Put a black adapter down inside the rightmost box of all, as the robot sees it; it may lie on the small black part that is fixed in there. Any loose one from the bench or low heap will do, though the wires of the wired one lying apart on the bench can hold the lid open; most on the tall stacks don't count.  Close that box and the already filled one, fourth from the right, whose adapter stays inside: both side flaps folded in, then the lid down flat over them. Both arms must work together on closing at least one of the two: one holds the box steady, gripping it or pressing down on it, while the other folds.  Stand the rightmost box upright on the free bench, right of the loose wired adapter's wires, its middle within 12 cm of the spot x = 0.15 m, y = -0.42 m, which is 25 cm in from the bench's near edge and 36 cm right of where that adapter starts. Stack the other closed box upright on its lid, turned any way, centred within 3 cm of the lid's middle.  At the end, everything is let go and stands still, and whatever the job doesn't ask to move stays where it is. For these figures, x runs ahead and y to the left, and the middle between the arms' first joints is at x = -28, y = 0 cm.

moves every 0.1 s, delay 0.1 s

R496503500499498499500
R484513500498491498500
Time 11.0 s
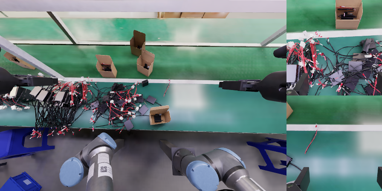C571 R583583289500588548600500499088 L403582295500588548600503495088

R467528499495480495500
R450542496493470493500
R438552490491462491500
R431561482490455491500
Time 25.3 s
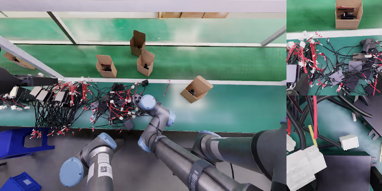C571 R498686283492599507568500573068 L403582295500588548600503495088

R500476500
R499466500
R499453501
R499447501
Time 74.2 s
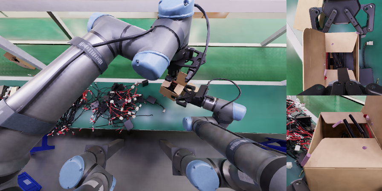C571 R547640305425542551557500582075 L541603309529596497445514418000

hold
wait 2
L503499505
L506497510
L508495514
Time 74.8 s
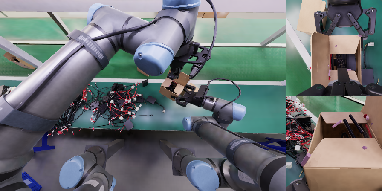C571 R547640305425542551557500582075 L542603311529596496444514418000

L508495514
L508495514
L506496511
L507498511
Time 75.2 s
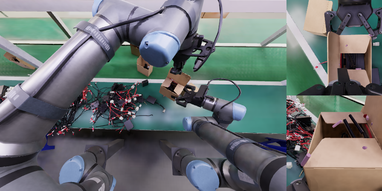C571 R547640305425542551557500582075 L545601316529596496445514418000

L509500511
L511500513
L511500511
L510504509
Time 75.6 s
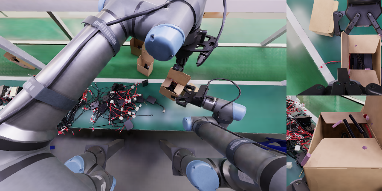C571 R547640305425542551557500582075 L548602320529596497445514418000

L510508506
L507512503
L505513501
L502516499
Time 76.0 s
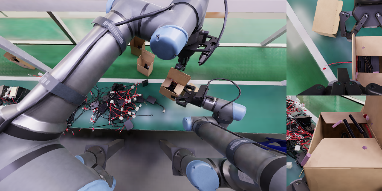C571 R547640305425542551557500582075 L550605321529596496445514418000

L503516498
L502515498
L501511495
L499510492
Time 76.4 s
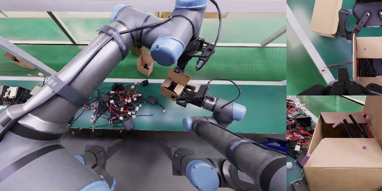C571 R547640305425542551557500582075 L551611321529596496445513418000

L497504488
L495500486
L494498484
L496498489
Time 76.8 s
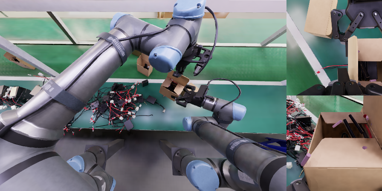C571 R547640305425542551557500582075 L549613316529596496445513418000

L496499490
L496501490
L494502485
L495501488
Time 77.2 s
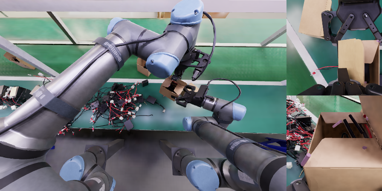C571 R547640305425542551557500582075 L548614312529596496445513418000

L496502489
L496505489
L496506487
L497508488
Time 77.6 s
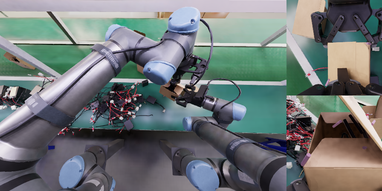C571 R547640305425542551557500582075 L546617308529596496445513418000

L498509490
L498511490
L498510491
L499511492
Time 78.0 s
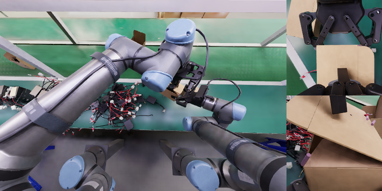C571 R547640305425542551557500582075 L545621304529596496445513418000

L500512494
L500511495
L499509496
L499505498
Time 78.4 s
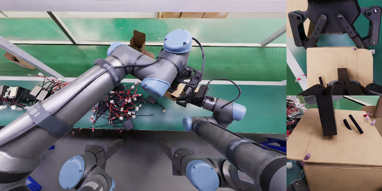C571 R547640305425542551557500582075 L545626302529596496445514418000

L500503499
L500502499
L500502499
L498482499
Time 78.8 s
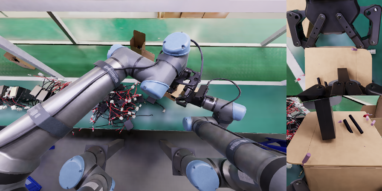C571 R547640306425542551557500582075 L545626302529596497445514418000

L496463499
L482448504500500500540
L468449510501500500540
L474467509501499500540
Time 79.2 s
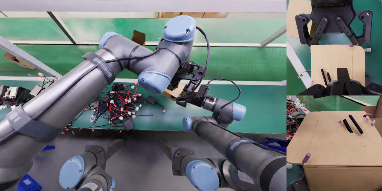C571 R547640305425542551557500582075 L539612304528596496445513418015

L489484504500500499540
L500498499500500499540
L500498500500500499540
L500498500501500500533
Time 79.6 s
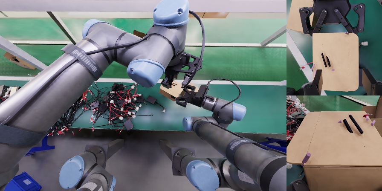C571 R547640305425542551557500582075 L536609305529596496445514418068

L500498500500500500520
L500498500500500500507
L501498500
hold
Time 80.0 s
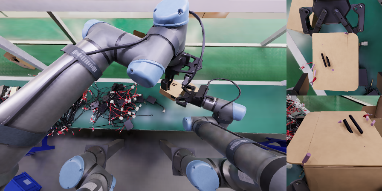C571 R547640305425542551557500582075 L536609304529596496445513418088

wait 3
L489498502500498500500
L461493508498492500500
L424488512496484500500
L395484510493477499500
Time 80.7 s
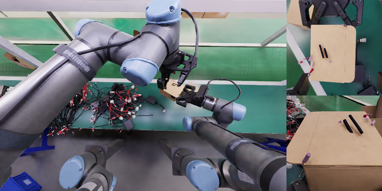C571 R547640305425542551557500582075 L519606308529596497456510411088

L383486501492474498500
L385489491492472497500
L400494482493474497500
L424498479495478498500
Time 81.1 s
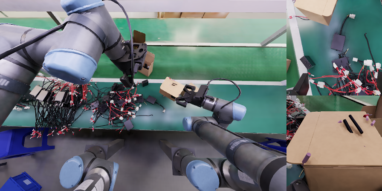C571 R547640305425542551557500582075 L483603305533594497485503401088

L453500484497486499500
L480500492499494499500
L495500498
hold
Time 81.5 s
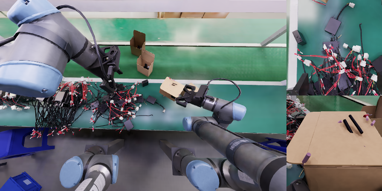C571 R547640305425542551557500582075 L471603302534594499497500400088

hold
hold
R506500502500501499490
R523501507500503499490
R547502514500506499490
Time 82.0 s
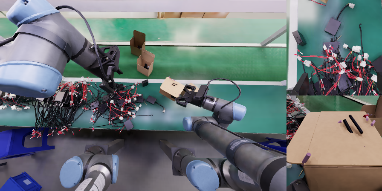C571 R549640306426543552558500582075 L471603301534594499497500400088

R569501516500508500490
R583500514500509501490
R589498509501510502490
R585497503502510502490
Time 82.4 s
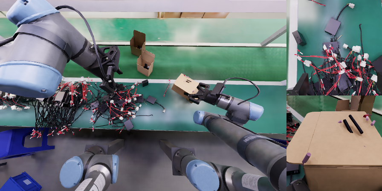C571 R577640311432542560567500575075 L471603301534594499497500400088

R571496498502509502490
R547497496502505502490
R521498498
R505500499
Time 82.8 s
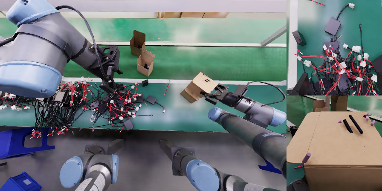C571 R597639311436539567572500569075 L471603301534594499497500400088

hold
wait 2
R500506500
R500512500
R500517500
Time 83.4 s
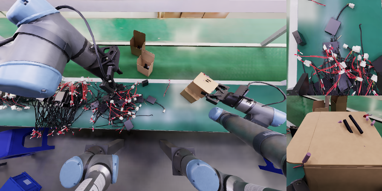C571 R597641311436539567572500569075 L471603301534594499497500400088

R500517500
R500513500
R499509499
R499505499
